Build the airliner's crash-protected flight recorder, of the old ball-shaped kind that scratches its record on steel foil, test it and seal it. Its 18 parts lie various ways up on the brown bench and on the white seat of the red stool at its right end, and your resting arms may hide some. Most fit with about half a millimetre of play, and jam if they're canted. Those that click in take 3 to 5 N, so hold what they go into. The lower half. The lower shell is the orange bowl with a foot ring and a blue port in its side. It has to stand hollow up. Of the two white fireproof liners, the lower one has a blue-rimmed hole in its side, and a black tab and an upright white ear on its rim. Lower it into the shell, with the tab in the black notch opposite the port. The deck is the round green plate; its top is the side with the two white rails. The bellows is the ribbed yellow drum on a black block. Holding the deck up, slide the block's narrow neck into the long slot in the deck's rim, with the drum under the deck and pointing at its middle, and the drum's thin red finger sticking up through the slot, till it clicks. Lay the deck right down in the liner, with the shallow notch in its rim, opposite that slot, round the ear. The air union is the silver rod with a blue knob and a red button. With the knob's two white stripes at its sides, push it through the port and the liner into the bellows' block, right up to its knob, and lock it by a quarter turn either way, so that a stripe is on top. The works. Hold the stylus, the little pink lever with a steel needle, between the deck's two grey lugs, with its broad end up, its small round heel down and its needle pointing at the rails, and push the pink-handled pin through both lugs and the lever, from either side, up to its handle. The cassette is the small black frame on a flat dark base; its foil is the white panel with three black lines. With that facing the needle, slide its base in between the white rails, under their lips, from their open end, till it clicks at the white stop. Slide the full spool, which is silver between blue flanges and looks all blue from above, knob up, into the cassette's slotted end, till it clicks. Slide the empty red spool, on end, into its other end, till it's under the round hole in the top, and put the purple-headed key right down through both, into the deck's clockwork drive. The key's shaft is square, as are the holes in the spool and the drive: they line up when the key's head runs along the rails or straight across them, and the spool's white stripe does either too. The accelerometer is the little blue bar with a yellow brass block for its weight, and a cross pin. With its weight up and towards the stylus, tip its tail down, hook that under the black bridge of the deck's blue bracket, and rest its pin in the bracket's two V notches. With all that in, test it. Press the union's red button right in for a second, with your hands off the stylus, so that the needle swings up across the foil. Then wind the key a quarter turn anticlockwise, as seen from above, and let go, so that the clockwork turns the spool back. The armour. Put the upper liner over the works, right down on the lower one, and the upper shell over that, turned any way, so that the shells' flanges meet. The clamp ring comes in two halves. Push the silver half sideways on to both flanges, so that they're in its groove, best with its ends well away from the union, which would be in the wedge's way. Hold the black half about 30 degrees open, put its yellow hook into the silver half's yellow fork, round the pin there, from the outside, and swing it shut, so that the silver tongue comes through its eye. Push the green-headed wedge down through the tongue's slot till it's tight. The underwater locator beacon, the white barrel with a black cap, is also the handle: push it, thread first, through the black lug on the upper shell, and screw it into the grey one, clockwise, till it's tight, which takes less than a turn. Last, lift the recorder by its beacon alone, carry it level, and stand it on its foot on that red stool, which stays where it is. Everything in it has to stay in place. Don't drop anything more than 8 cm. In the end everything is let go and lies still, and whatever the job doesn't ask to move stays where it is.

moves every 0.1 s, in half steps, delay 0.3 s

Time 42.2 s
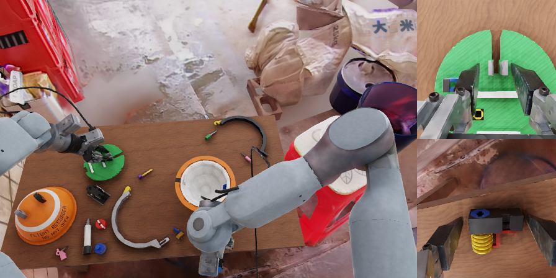C561 R505730287508599511401507512068e575616315 L412722355536591518549498413032e398591279

R500500500500500500460
R500500500500500500460
R500500500500500500460
L500500500500500500467
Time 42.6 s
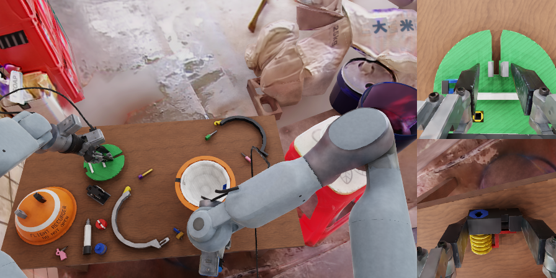C561 R505731287508599511401507512052e575616315 L412723355536591518548498413032e399592279

L500500500500500500467
L500500500500500500479
L500500500500500500482
L500500500500500500482
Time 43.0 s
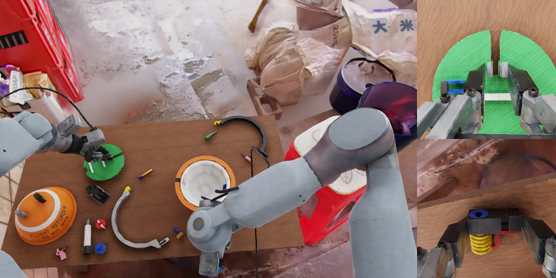C561 R505731287508599511401507512052e575616314 L412723355536591518548498413019e399592279

L500500500500500500482
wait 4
R498474502502498502490 L511480495502506500490
R498448504503494506490 L521460493504510501490
R493452507506486515490 L544456488506520501490
R491472507508480519490 L559466481508526503490
R496486501504484515490 L553478481506522501490
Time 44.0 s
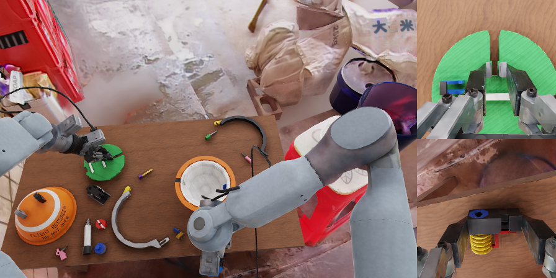C561 R505726288506599512401505510052e577614314 L414720354537591518545499411019e399589278

R498492502504484515490e548504488 L553478481508522501490
R495492505508480519490e559506483 L555476479510526503490
R500496498504484517490 L557476481506522501490
R503494494502484516490 L555476483506522501490
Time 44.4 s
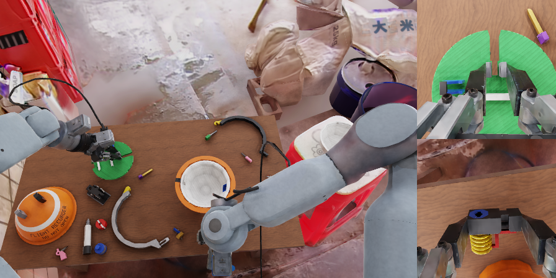C561 R503722290491598517400491497052e586610312 L423715351538591517530506405019e401583276

R500492498502480518490 L559474479510528501490
R504494497502484514490 L555476481508524499490e522468499
R507492495500484514490 L555476481508522499490e524468501
R507490491500478518490 L557476479510526503490
